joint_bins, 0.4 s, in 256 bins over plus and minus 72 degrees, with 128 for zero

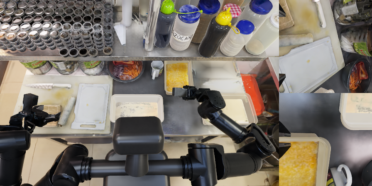R joints -8 -66 24 -129 9 40 54, 434 -272 80, 42 28 -86, 91 -6 42, 12. L joints 37 45 72 -148 49 88 -42, 279 426 209, 61 -26 -75, -37 -93 2, 96. Camera -16 3 1067, 41 -2 -91, -1 -100 2

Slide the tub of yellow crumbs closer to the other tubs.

204 113 66 102 114 129 107 15 149 172 118 169 207 123 209 184
